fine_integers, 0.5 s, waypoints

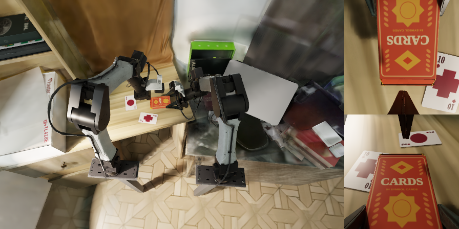R 332 19 48, -16 90 -40, 99 16 -3, 62. L 324 110 82, 4 -29 -96, -99 -16 1, 0. Camera -153 -23 848, 46 2 -89, 6 -100 1
33177,1856,4799,-13759,-15822,-8596,6213,32429,10952,8204,22343,-18965,3228,0

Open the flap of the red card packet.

33188,1863,4799,-13762,-15826,-8596,4006,32126,10971,7808,22283,-18909,3051,0
